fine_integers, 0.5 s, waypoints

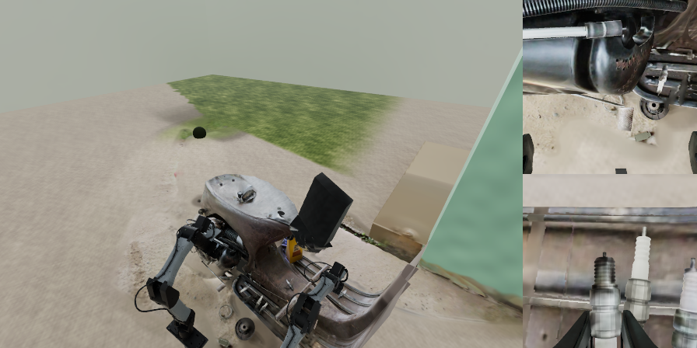R 626 -277 38, 55 0 -84, -9 -99 -5, 20. L 272 273 309, 48 -1 -88, -1 -100 1, 98. Camera -298 -414 1273, 71 48 -51, 56 -83 0
62649,-27701,3840,-29809,1552,-8905,2037,27248,27342,30944,30305,-108,7783,9820

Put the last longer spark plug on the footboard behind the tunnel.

62638,-26501,1475,-29475,1485,-8465,581,27259,27340,30972,30300,-108,7803,9820
